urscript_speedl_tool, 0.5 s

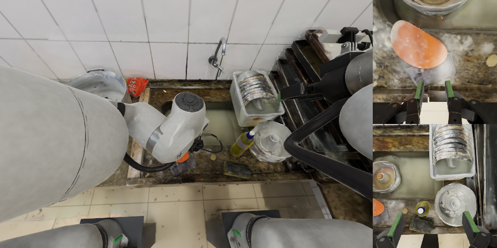R 326 323 292, -3 87 49, 100 0 6, 91. L 21 616 229, 0 100 0, 100 0 10, 39. Camera 864, 4 86 52, 100 -5 0

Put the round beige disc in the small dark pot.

speedl(in_tool([0.000, 0.000, 0.000, 0.00, 0.00, 0.00]), a=5) # right
rq_move(0) # right
speedl(in_tool([0.005, 0.140, 0.030, 0.00, 0.01, 0.06]), a=5) # left
rq_move(144) # left
